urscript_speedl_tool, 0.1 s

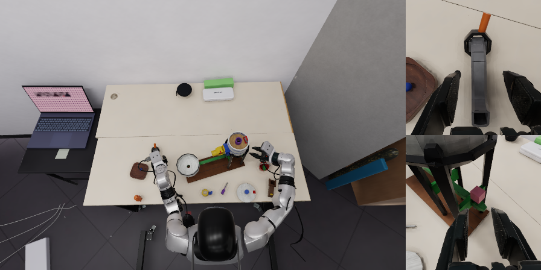R 240 962 376, -77 44 46, 51 0 86, 28. L -258 1056 371, -31 64 70, 91 0 41, 52. Camera 1116, -1 90 44, 100 1 0

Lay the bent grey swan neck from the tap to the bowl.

speedl(in_tool([0.003, 0.002, -0.003, 0.00, 0.00, 0.00]), a=5) # right
rq_move(166) # right
speedl(in_tool([0.001, -0.006, 0.014, 0.00, 0.00, 0.00]), a=5) # left
rq_move(92) # left
